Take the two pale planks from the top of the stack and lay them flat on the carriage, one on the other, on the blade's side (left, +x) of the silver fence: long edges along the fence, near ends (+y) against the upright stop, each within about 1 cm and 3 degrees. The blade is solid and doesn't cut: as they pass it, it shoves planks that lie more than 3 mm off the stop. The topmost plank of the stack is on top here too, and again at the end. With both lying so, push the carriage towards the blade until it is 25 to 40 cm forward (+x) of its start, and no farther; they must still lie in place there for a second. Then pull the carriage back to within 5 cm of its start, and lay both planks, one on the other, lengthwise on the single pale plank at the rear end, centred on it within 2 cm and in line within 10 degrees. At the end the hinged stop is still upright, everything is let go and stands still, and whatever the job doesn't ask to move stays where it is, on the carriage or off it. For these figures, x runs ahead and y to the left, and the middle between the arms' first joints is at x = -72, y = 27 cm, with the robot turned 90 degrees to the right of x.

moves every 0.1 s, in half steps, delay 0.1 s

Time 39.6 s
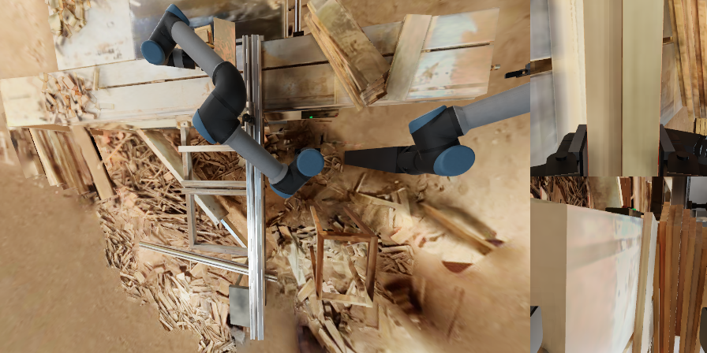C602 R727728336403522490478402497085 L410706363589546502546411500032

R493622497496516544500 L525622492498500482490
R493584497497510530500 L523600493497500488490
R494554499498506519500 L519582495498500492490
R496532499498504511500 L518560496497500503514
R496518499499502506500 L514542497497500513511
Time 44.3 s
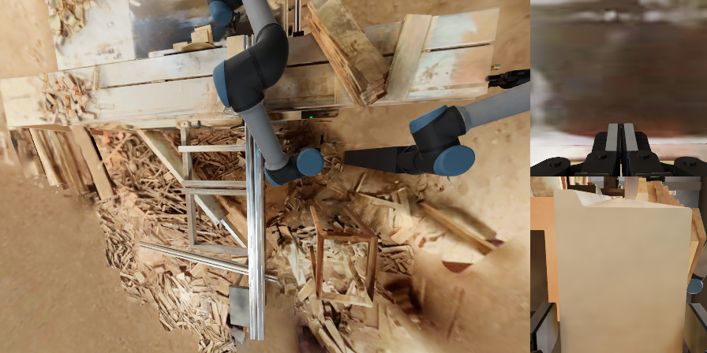C602 R714745335400500498500400500068 L420728417501600500600499501002

R500500500500500500493 L497536453
R500500500500500500494 L497522445
R500500500500500500493 L494508450
R500500500500500500494 L491502455
R500500500500500500493 L490500467
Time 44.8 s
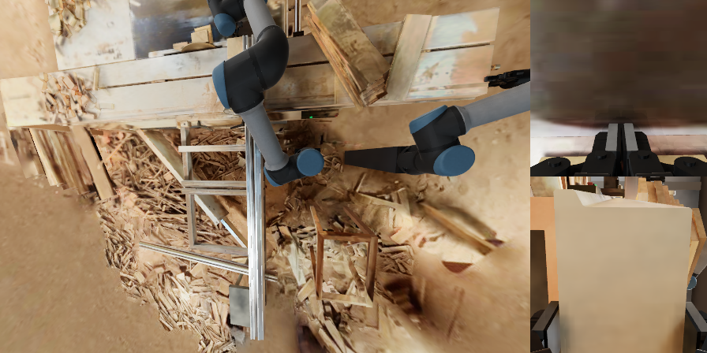C602 R714745335400500498500400500060 L421734411501600499600499501002

R500500500500500500494 L491498478
L490498486
L490498492
L490498494
L490498494
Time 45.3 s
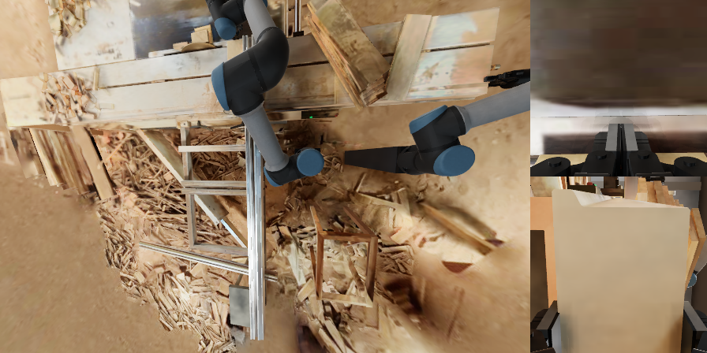C602 R714745335400500498500400500057 L421735408501600500600499501002

L490498494
L490498494
L490498494
R500502500500500500488 L490498502
R500502500500500500488 L490496509
R500502500500500500463 L491478514
R500502500500500500463 L490462519
R500502500500500500460 L490422511
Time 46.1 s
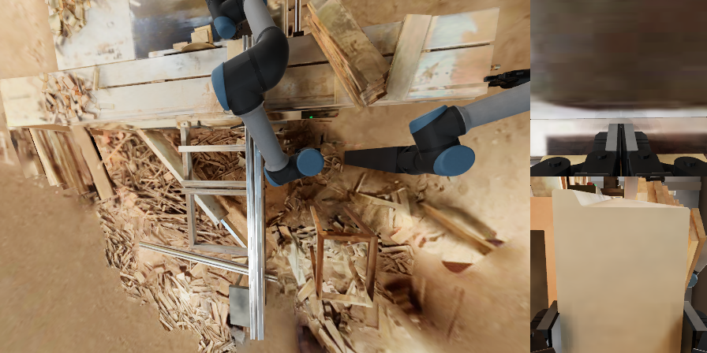C602 R714745335400500498500400500057 L421734409501600500600499501002

R500502500500500500460 L490384502
R500502500500500500460 L477360473
L464348445
L459370432
L457394430
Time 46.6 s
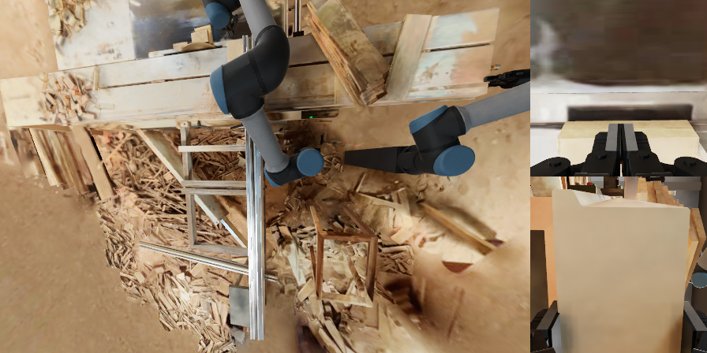C602 R714745335400500498500400500057 L420720409501600499600499501002

L464430445
L475458463
L482476477
L487486487
L490492492
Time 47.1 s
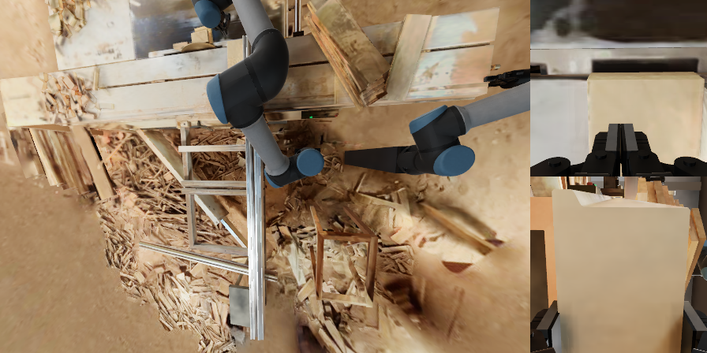C602 R714745335400500498500400500057 L415708401501600500600499501002

L490494494
L491496496
L493498497
L496500499
hold
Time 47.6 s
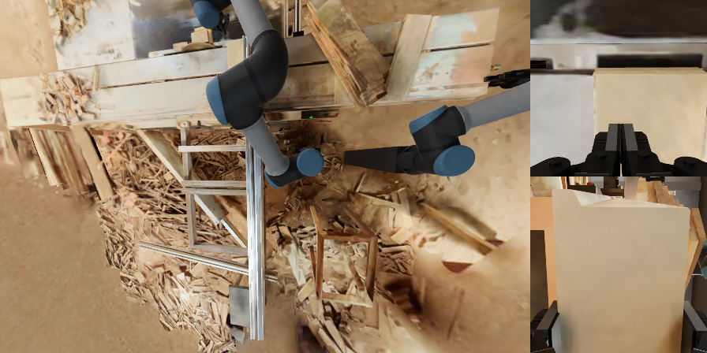C602 R714745335400500498500400500057 L414707400501600500600499501002

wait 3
R494502499
R488502501
R475502500
R463502500
R447502500
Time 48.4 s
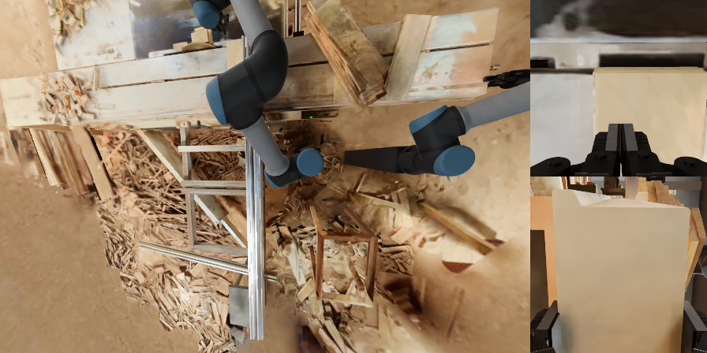C602 R713745335400500499500400500057 L414707400501600500600499501002

R434500499
R418500499
R403500498
R387500498
R372500499
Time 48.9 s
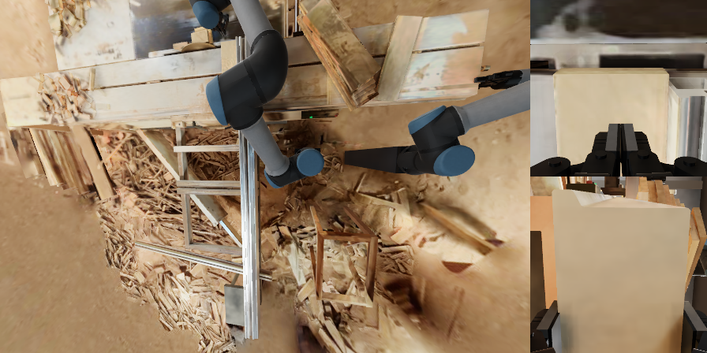C602 R703745335400500499500400500057 L414707400500600500600500501002

R358500499
R345500498
R337500497
R333500498
R335500498
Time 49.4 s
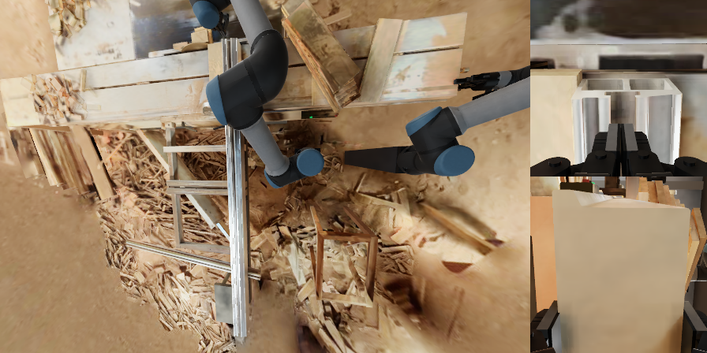C602 R683745335400500498500400500057 L414707400500600500600500501002

R341500498
R354500498
R366500499
R383500499
R395500498
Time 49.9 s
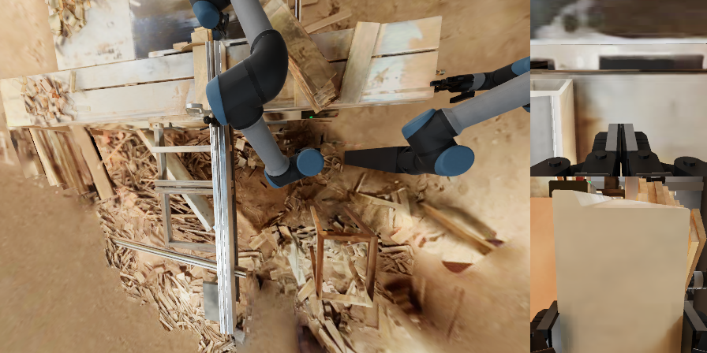C602 R662745335400500498500400500057 L414707400500600500600500501002

R411500498
R426500499
R442500499
R455500500
R471500499
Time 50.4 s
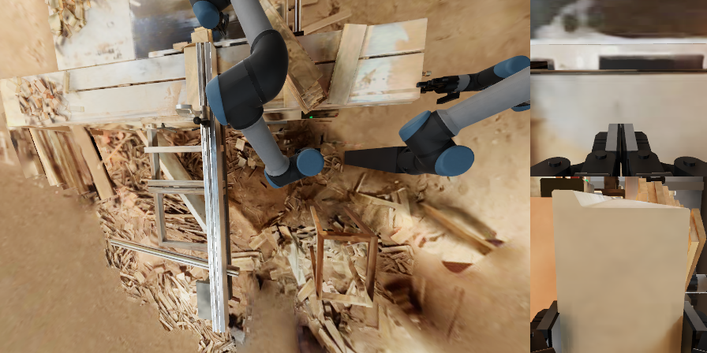C602 R648745334400500498500400500057 L414707400500600500600500501002

R482500500
R490500500
R496500499
hold
hold
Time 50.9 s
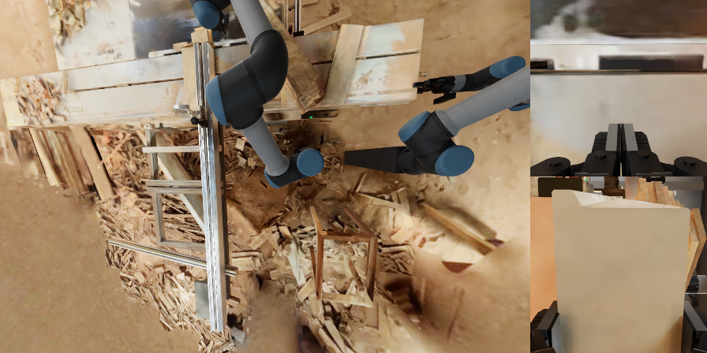C602 R644745334400500498500400500057 L414707400500600500600500501002

hold
hold
hold
hold
hold
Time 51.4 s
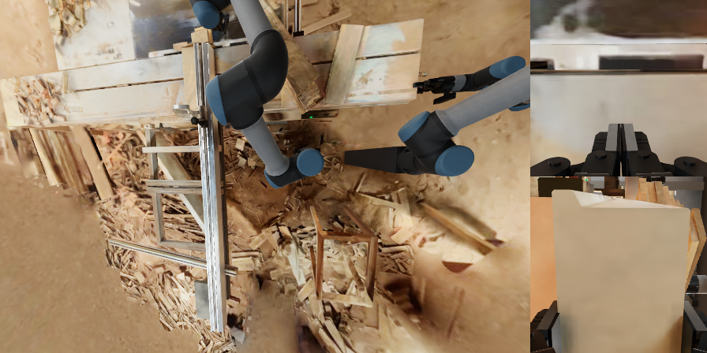C602 R644745334400500498500400500057 L414707400500600500600500501002

hold
hold
hold
hold
hold
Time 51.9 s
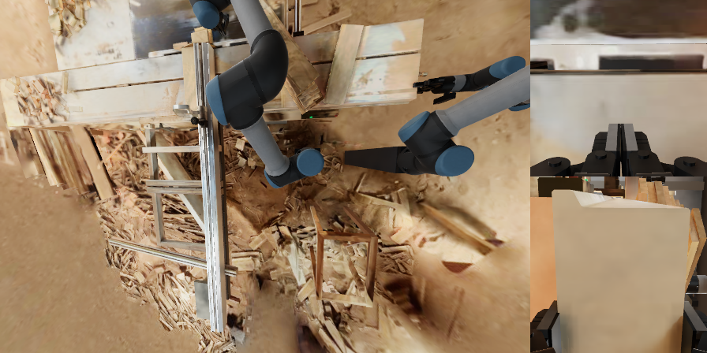C602 R644745334400500498500400500057 L414707400500600500600500501002

hold
R506500501
R512500499
R525500500
R537500500
R556500501 L494500485499500496514
R568500500 L489500472500500490500
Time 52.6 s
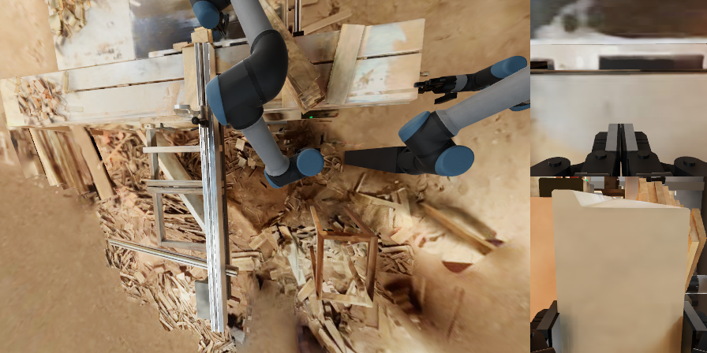C602 R646745334400500498500400500057 L414707400501600500600499501002

R586500500 L481500447500500482515
R599500501 L473500428500500473515
R617500501 L466498407500500465516
R630500502 L461494394501500461513
R646500502 L456492385502498456525
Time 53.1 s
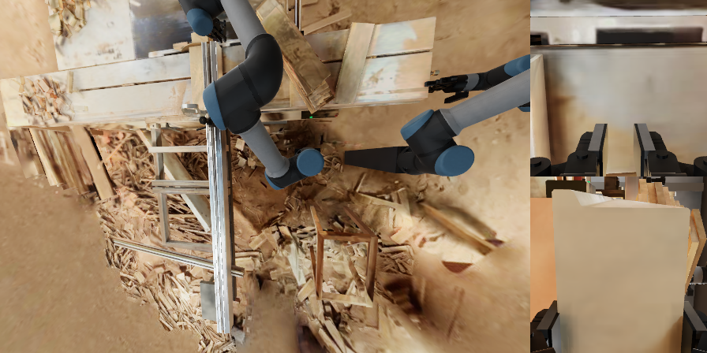C602 R658745335400500498500400500057 L411708392511599499599489501016

R657500502 L453490382503498454525
R659500502 L451490380503498454527
R659500502 L451492378503498454525
R648500502 L456506385503500450527
R638500502 L462516390502500448525
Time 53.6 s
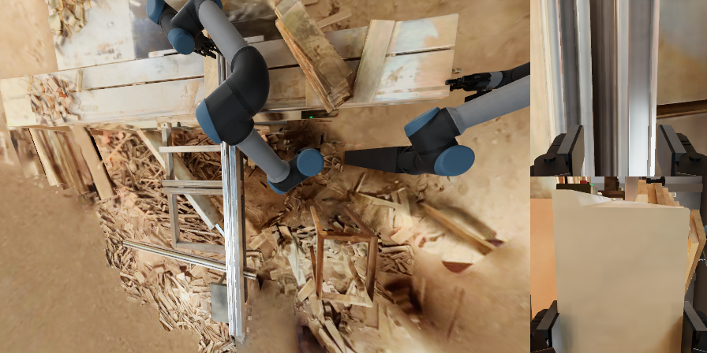C602 R679745335400500498500400500057 L405708375534594500594466501046

R622500502 L472532408502500446524
R610500503 L482544422502500446522
R591500501 L493554444501498451518
R579500502 L501560461501498452516
R560500502 L507560476501498459511
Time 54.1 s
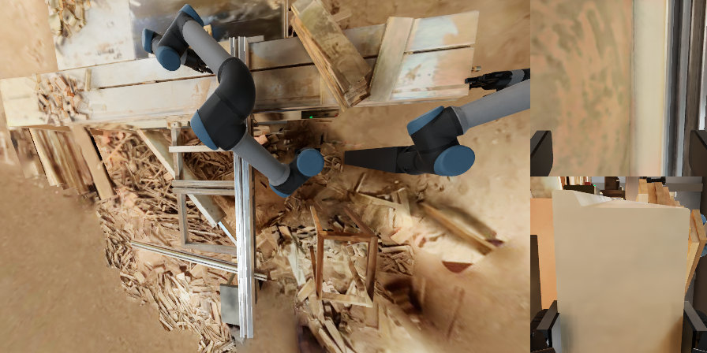C602 R697745335400500498500400500057 L402713361558581500581442501075

R548500501 L511558485502498465509
R531500501 L508544492500500475500
R521500501 L505530495500500484500
R511500502 L501516498500500492500
R506500501 L500508498
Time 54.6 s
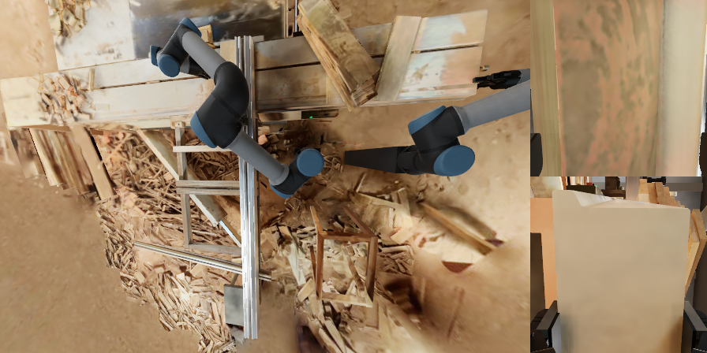C602 R704745335400500498500400500057 L403720359571570500570429501085

R504500501 L498504499
hold
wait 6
L502510501501500504500
L506520501499500506500
L513542501501500514500
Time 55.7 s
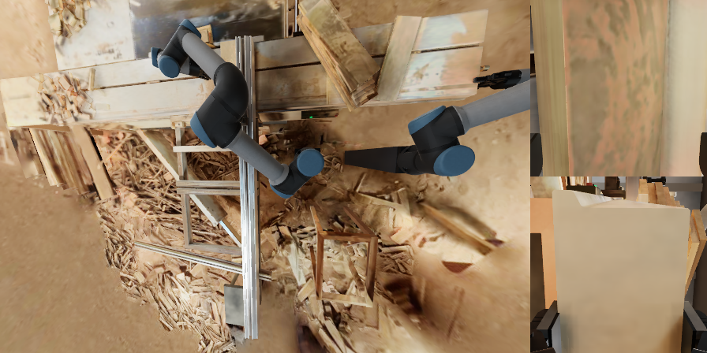C602 R704745335400500498500400500057 L403722359572570501570428501085

L519556502501500520500
L525554502500500518500
L530548503500500516500
L530530503501500512500
L528516504500500508500
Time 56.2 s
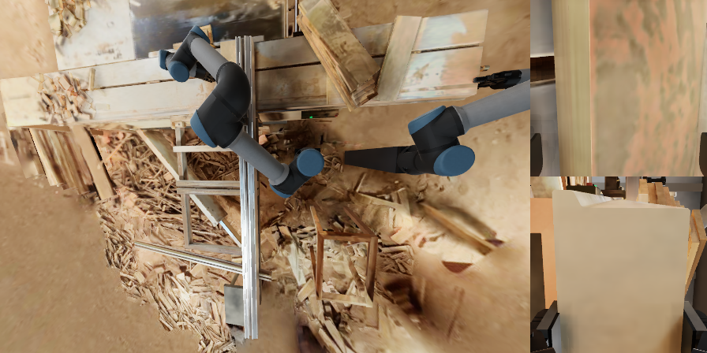C602 R704745335400500498500400500057 L405730359566575501575434502085

L523504503
L521498503
L517494504
L515494505
L513494503
